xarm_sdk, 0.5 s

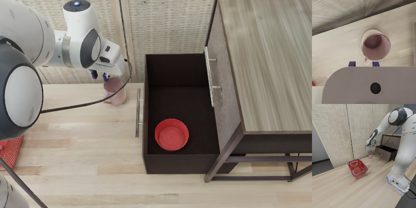R 537 -30 162, -2 1 -100, -27 -96 0, 33. Camera 1 -250 868, 51 2 -86, 1 -100 -2
arm.set_servo_cartesian([536.6, -30.4, 162.3, -179.8, 1.0, -15.7])
arm.set_gripper_position(357)

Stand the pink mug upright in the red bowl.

arm.set_servo_cartesian([550.0, -31.4, 132.1, -180.0, -0.3, -15.3])
arm.set_gripper_position(366)
